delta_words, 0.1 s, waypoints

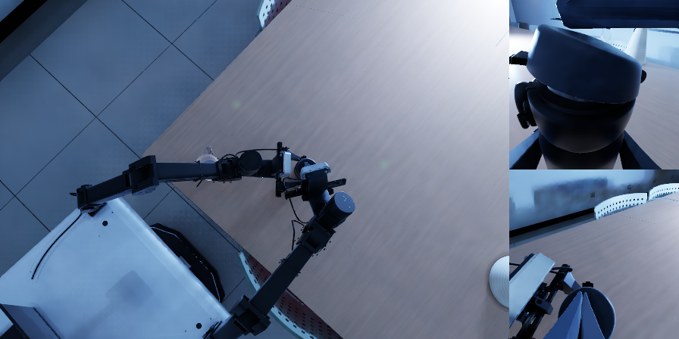R 148 1097 210, -22 39 89, 97 3 23, 0. L 147 1192 214, 99 10 -4, -4 -1 -100, 66. Camera 1341, 0 98 18, 100 0 0

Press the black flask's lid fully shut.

R right 2 down 16 away 9 cw 1 L right 0 tipaway 0 close 15
